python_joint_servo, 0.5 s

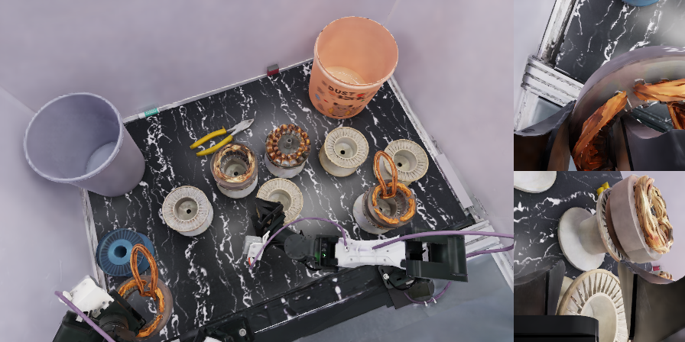R joints 65 105 49 40 27 -46, 291 87 124, 77 59 -24, 52 -36 78, 53. L joints 47 62 75 -76 5 21, 136 452 232, 38 27 -89, 44 -90 -9, 35. Camera 122 145 1045, 29 -11 -95, -33 -94 0
right.servo_j([1.141, 1.832, 0.857, 0.703, 0.467, -0.801])
right.gripper.move(0.053)
left.servo_j([0.822, 1.080, 1.305, -1.335, 0.087, 0.369])
left.gripper.move(0.035)

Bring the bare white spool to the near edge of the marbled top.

right.servo_j([1.155, 2.129, 1.027, 1.040, 0.333, -1.078])
right.gripper.move(0.052)
left.servo_j([0.827, 1.135, 1.321, -1.363, 0.181, 0.385])
left.gripper.move(0.000)
